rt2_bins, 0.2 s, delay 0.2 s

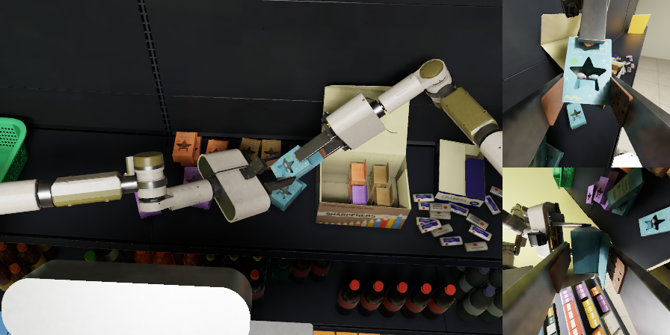R 543 -167 239, -35 78 -53, 33 -42 -84, 41. L 520 -117 216, 51 -78 -36, -85 -53 -6, 46. Camera -61 -82 1083, 56 3 -83, 5 -100 0

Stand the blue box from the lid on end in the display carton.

0 128 129 127 128 128 128 158 129 127 129 128 128 128 120
